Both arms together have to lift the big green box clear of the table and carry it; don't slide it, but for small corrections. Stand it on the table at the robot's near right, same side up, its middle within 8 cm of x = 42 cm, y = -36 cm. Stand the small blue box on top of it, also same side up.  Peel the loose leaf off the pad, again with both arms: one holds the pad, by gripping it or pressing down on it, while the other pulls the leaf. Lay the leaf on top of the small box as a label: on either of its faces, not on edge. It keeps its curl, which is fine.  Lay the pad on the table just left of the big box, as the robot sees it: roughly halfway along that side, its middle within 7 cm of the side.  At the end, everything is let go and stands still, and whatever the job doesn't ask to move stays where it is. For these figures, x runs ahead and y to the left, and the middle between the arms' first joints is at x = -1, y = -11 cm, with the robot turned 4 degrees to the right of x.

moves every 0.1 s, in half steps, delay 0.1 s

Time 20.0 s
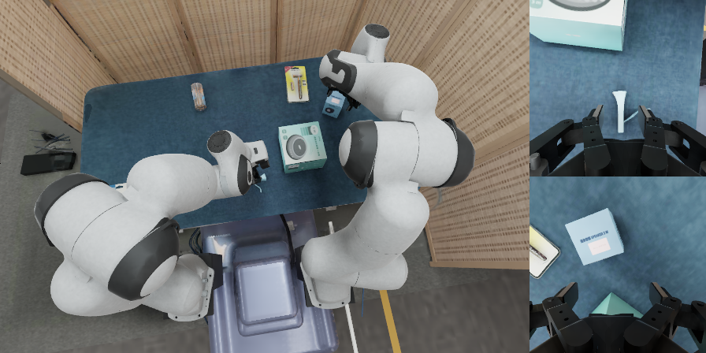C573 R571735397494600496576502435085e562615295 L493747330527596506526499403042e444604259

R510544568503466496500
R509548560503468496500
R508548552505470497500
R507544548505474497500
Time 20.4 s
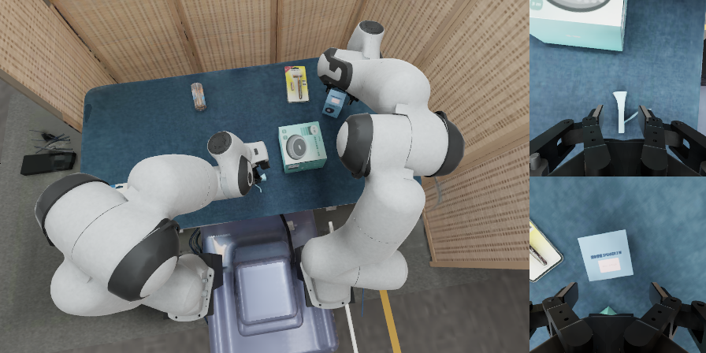C573 R573738404497600497584501446085e562620301 L493747330527596507525500403042e444604259

R505540545506478499500
R504536541506482499500
R505534537506484499500
R505532533508484499500
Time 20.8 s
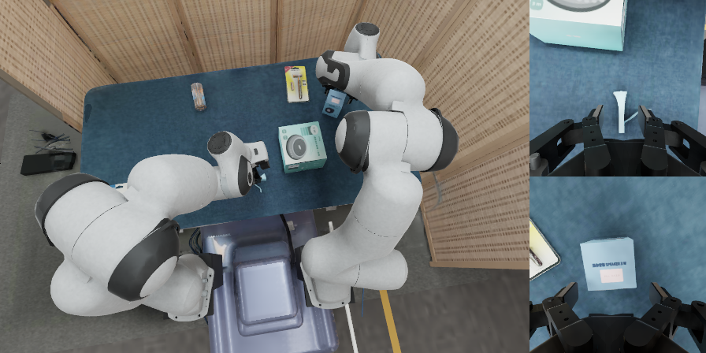C573 R573743406499600496590499456085e563623305 L493747330527596507525500403042e444604259

R503532533508484499500
R503532531508484499500
R502526527506488499500
R502522525506492501500
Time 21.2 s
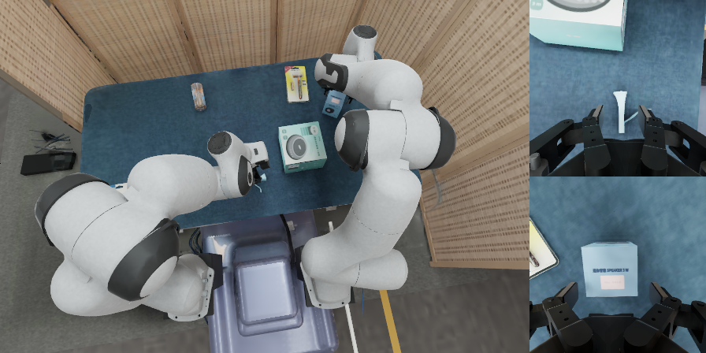C573 R573746408500600497592499460085e563624306 L493747330527596507525500403042e444604259

R502518525506494501500
R502514525506494501500
R502514525506494501500
R502514525506494501500
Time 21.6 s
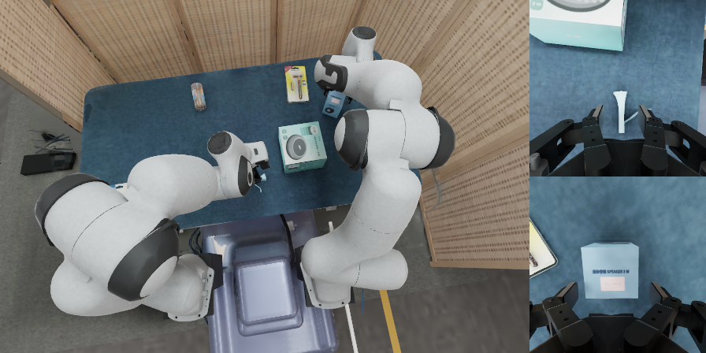C573 R573746408500600497592499461085e563625307 L493747330527596507525500403042e444604259

R503514521
R502510514
R501506508
R501500504
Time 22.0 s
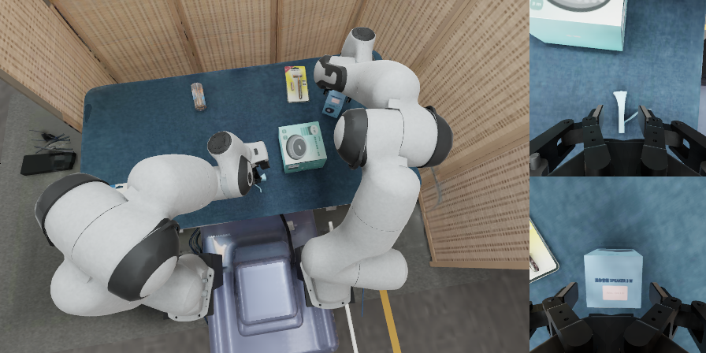C573 R574748410500600500593499464085e563626308 L493747330527596507525500403042e444604259

hold
R500496498
R500498498
R499498496
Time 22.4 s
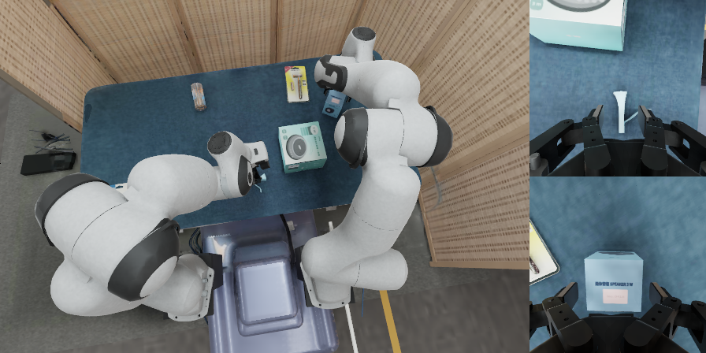C573 R574748411500600500593500464085e563627308 L493747330527596507525500403042e444604259

R499498496
R499498496
R499498496
R499498496
R499498496
R499498496
R499498496
R499498496
R499498496
R499498496
R499498496
R501504496
R500510498
R500516498
R502516500
R502522502
R501526504
R501530504
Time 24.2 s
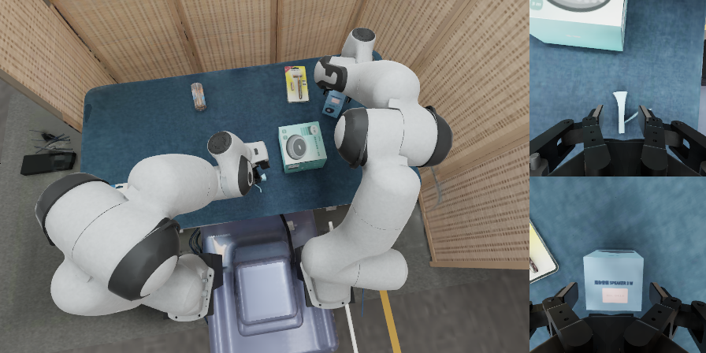C573 R574749411500600500593500464085e563627309 L493748330527596507525500403042e444604259

R503532507
R503528509
R503528509
R502530510
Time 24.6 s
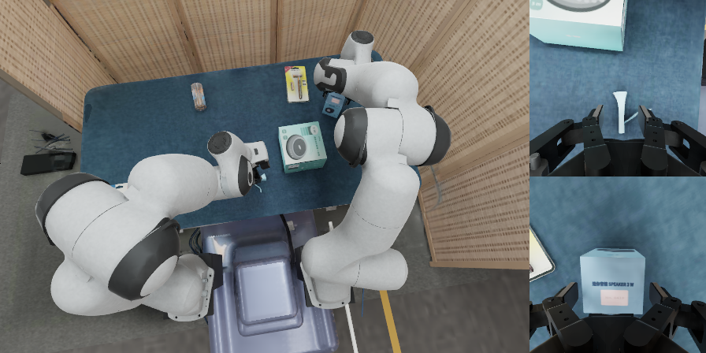C573 R574752410500600499593500464085e564628310 L493748330527596507525500403043e444604259

R502530510
R502532510
R502530510
R504530511
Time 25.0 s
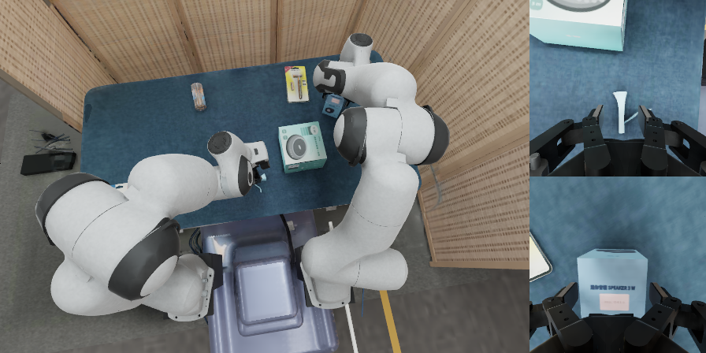C573 R573755410500600499593500464085e564629310 L493748330527596507525500403043e444604259

R504530511
R504530511
R504526511
R504520513
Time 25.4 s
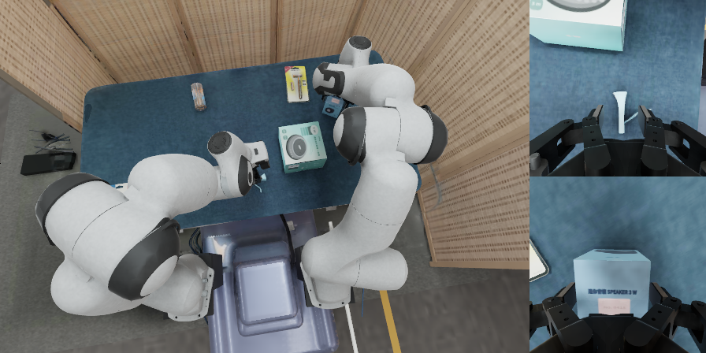C573 R573757410500600499593500464085e564630311 L493748330527596507525500403043e444604259

R504516513
R504512513
R504512513
R504512513
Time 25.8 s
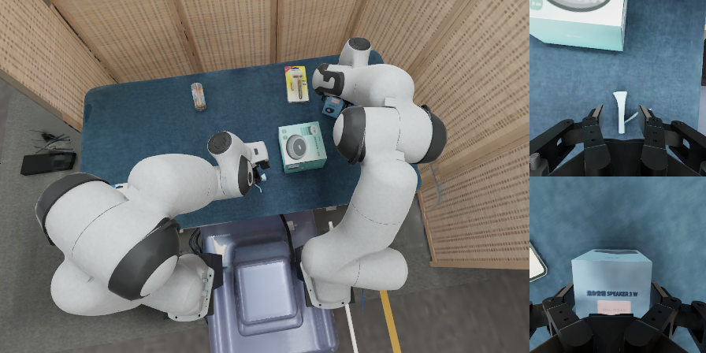C573 R573758410500600499593500464085e564631312 L493748330527596507525500403043e444604259

R504510511
R505508509
R505504507
R503500507
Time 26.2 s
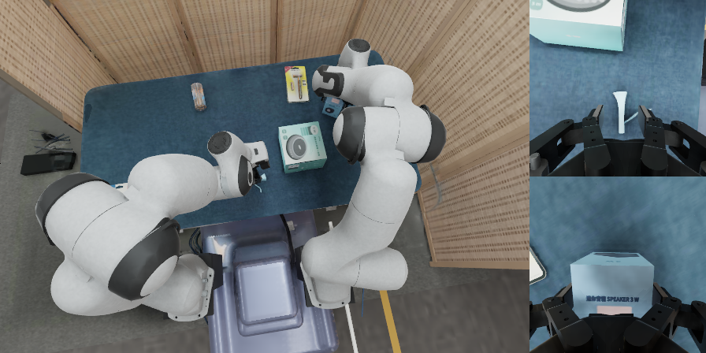C573 R574759410500600500593500464085e564631312 L493748330527596507525500403043e444604259

R503498505
hold
hold
hold
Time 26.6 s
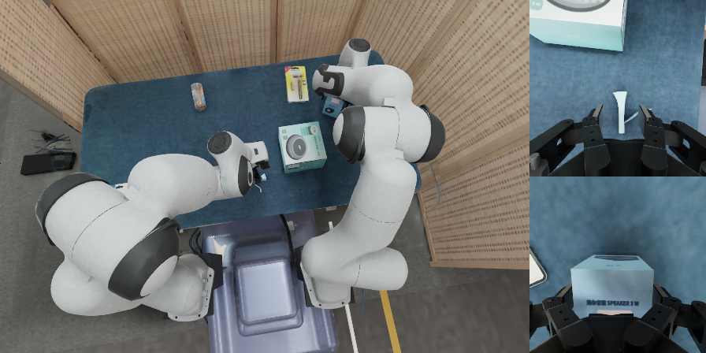C573 R574759411500600500593500464085e564632313 L493748330527596507525500403043e444604259

hold
hold
R500500498498502500460
R500500498498502500460
R500500498498502500460
